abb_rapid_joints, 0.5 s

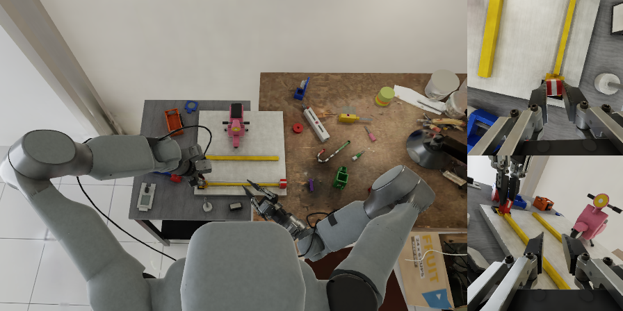R joints -168 -52 57 106 22 30 72, 395 -24 69, 73 68 -9, 64 -63 44, 26. L joints -54 -55 120 -107 -82 23 15, 414 133 46, 6 -25 -97, -96 -27 1, 18. Camera -7 4 1229, 40 2 -91, 1 -100 -1
T_ROB_R: MoveAbsJ [-168.3,-52.3,57.0,106.5,22.3,29.9,72.0], vmax, fine, tool0;
T_ROB_R: g_MoveTo 25.6;
T_ROB_L: MoveAbsJ [-54.4,-54.6,120.4,-107.5,-81.5,23.1,14.7], vmax, fine, tool0;
T_ROB_L: g_MoveTo 17.8;

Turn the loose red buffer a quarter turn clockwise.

T_ROB_R: g_MoveTo 25.9;
T_ROB_L: MoveAbsJ [-55.3,-58.3,122.8,-103.1,-68.5,14.0,26.5], vmax, fine, tool0;
T_ROB_L: g_MoveTo 0.0;
